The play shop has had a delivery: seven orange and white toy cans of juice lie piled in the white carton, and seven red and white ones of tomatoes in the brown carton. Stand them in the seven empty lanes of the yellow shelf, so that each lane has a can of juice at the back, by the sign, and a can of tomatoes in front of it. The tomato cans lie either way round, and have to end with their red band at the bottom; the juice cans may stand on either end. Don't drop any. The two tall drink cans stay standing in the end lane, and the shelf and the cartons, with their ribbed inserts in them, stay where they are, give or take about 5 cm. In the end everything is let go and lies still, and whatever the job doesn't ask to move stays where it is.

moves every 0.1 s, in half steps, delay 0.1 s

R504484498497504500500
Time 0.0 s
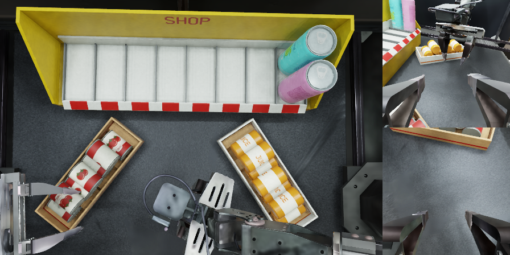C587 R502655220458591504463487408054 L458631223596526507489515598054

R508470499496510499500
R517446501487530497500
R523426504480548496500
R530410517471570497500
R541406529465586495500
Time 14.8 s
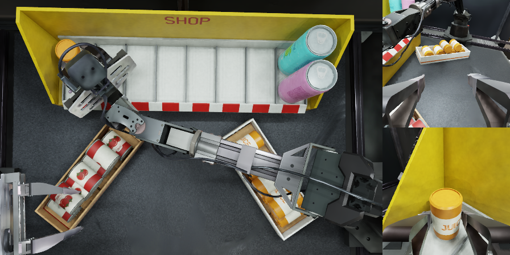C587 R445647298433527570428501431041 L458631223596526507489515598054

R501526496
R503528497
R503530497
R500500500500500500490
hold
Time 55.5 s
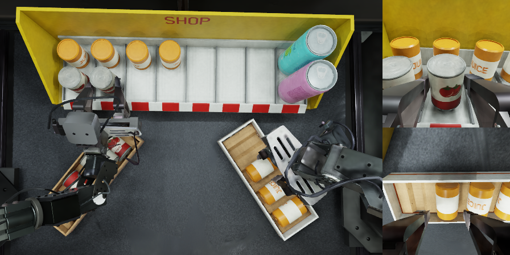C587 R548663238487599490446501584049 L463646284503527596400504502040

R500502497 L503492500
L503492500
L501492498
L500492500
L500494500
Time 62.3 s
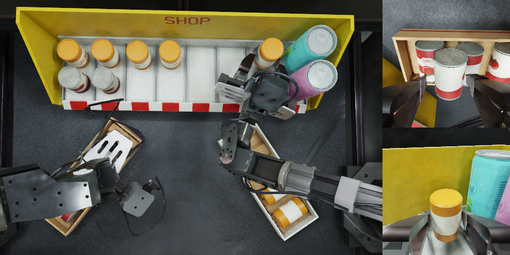C587 R544640298537518591407501537041 L458662245481597515562500579049

L494520498500502503500
L494514498
L496506499500502503479
L497504497499502502479
L495502496499502502487
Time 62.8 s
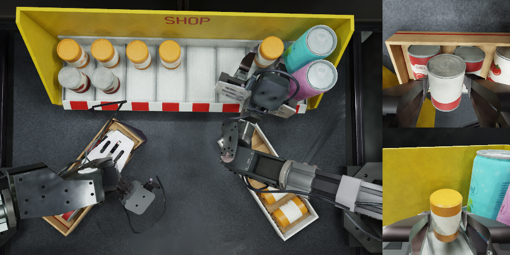C587 R544640298536518591407501537041 L458665245480597516562500579040

L497502497499502502489
L496500499502502501489
L496502499500502503489
R498514499
R498526499
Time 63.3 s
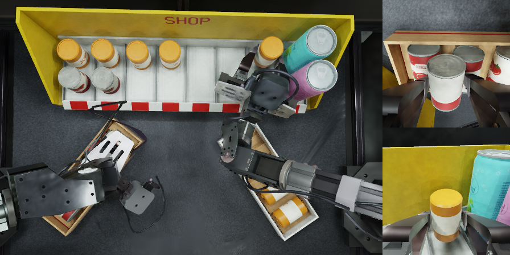C587 R544640298536518592407501536041 L458665245479597516562501579040

R498538499
R500546500 L498500499
R500540500 L501478498
R500536500 L506458499500500497490
R500526500 L510432498501498496490
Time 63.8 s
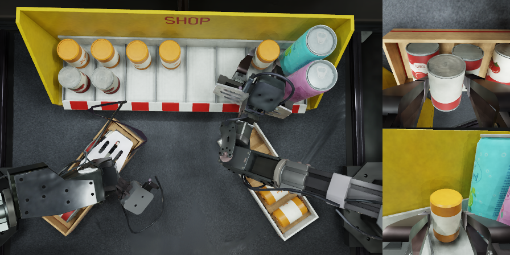C587 R544645298536518592407501536041 L456664245476596515562503578040

R503522500 L515412497504496493490
R503516500500500497514 L521404500515486492490
R501512498500500497508 L524404502525474489490
R500510497 L529426512538456485490
R498508496 L535446521549444481490
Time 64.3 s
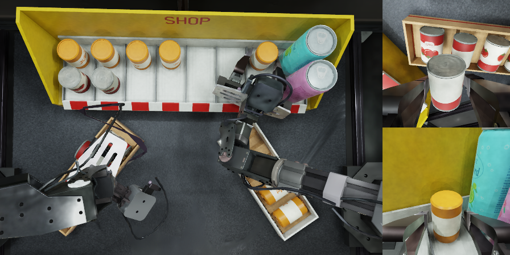C587 R544646298535518592407501536049 L458648245476594523547491588040

R485494472 L538458529560436472490
R470478449502498501500 L539466535567432467490
R458468413497498503500 L542466537570434457490
R456462390493500505500 L540466539569436451490
R475474367467514514500 L538470539569442443490
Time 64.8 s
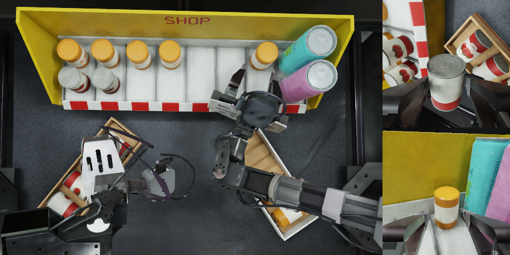C587 R539642286535519592407503535049 L464642252476580554488442581040

R493488356444526521500 L535474539568448437490
R515510367421536538500 L535476539565456429490
R526526381409540549500 L536474538561462423490
R537540390406542560500 L538472539556468417490
R540546396411542563500 L536470538555474413490
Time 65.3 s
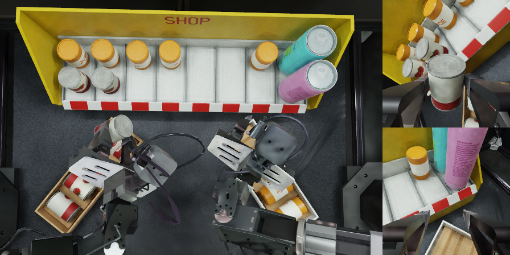C587 R543645257540573555417504555049 L471638261488557581427439532040

R542546394418542570500 L533470538547482412490
R537542390423542574500 L533470535543488411490
R533538389432542576500 L529474534534494424490
R533536389438542574500 L520478535528498438490
R526532410454534558500 L512486539518500460490
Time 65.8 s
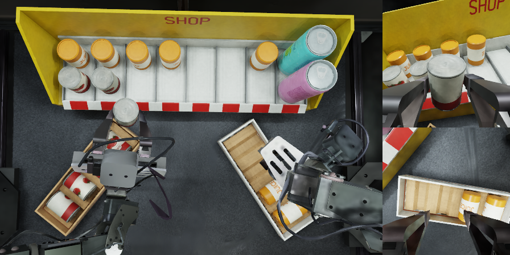C587 R552652234497600498436500577049 L477633268506532594401492510040

R518530432468526541500 L504492545512500476490
R509542458482514519500 L507506563507500488490
R505556478489508504500 L513516581505500491490
R502554491493504496500 L515528572504502493490
R502546494494502495500 L518534557504502493490
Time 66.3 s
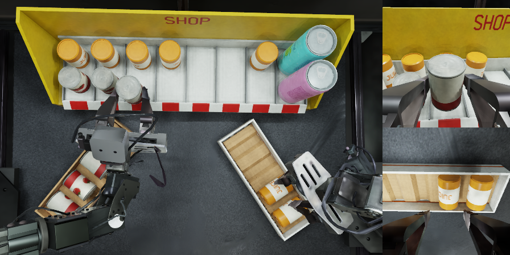C587 R555659225477596486445499583049 L478637282509527596400502508040

R503532497497502495500 L516536524504504495490
R501522498497502495500 L510538503
R503516497497502495500 L506524499
R503514497497502495500 L504514498
R503514497497502495500 L504504498
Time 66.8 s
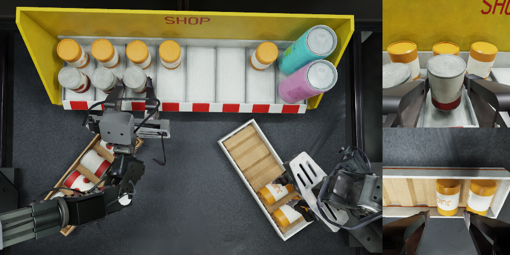C587 R555661225478596486445499583049 L479646284510527596401504509040

R503514497495502496500
R500510497 L501494498
R500506500 L501494498
L504494498
L503494497
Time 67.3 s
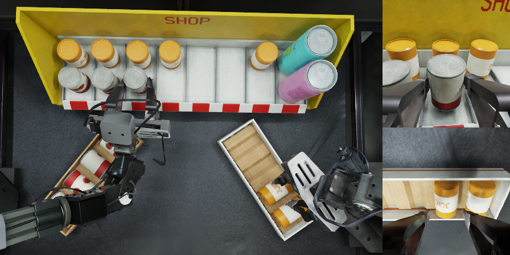C587 R555663224479597485445502584049 L480646284511526596401504510040

L501494498
hold
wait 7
R497512500 L500504500500500503490
R494526501 L500510500
R498540499 L500516500499500504490
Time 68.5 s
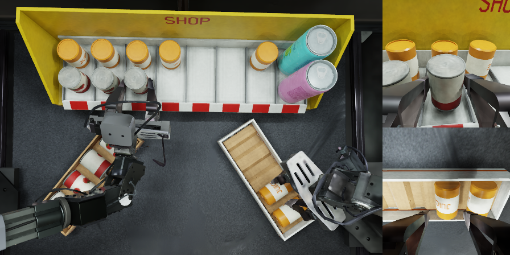C587 R555665224479597485445501584049 L480646284511526596401504510040

R500546497 L500522500499500507490
R501540498 L500524500499500507490
R504534495 L500524500499500507490
R504522495 L500516500499500504514
R503514497 L500512500499500504508
